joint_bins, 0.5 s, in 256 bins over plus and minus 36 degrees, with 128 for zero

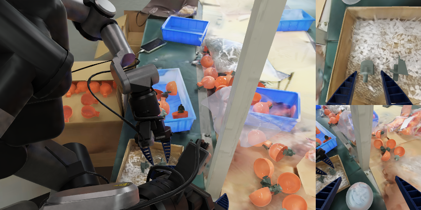R joints 47 -37 -46 -125 75 -59 33, 241 -405 259, 74 33 -59, 41 -91 0, 102. L joints -66 17 -88 -82 -122 -38 -59, 270 -166 42, 1 -53 -85, -88 40 -26, 44. Camera 14 -645 774, 34 66 -67, 89 -46 0

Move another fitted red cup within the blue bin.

128 128 128 128 128 128 128 255 118 149 138 89 126 102 98 64
